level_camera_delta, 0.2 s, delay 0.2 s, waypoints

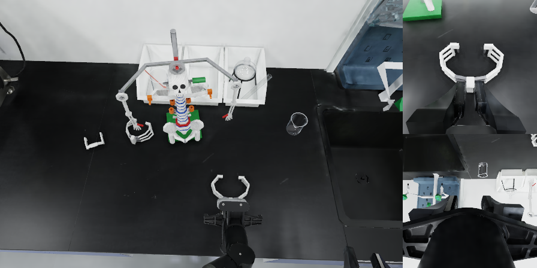R 320 571 28, 18 50 85, -98 4 19, 33. L 90 808 187, 2 64 77, 100 0 -3, 11. Camera 839, 0 88 47, 100 0 0

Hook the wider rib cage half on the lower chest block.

R500500500500500501501 L490453510500501499489
